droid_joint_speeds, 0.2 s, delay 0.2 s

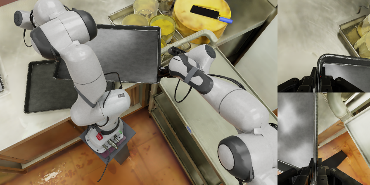R joints 38 34 17 -95 30 137 -8, 371 303 282, -25 47 -85, 55 -65 -53, 11. L joints 63 20 15 -116 -61 135 76, 235 950 283, 60 13 -79, 61 -72 33, 13. Camera -115 19 1284, 30 28 -91, 67 -74 0

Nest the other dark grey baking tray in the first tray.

[0.23, 0.31, 0.06, 0.36, -0.04, 0.01, 0.01, 1.00, 0.38, 0.33, 0.13, 0.39, -0.01, -0.31, 0.05, 1.00]
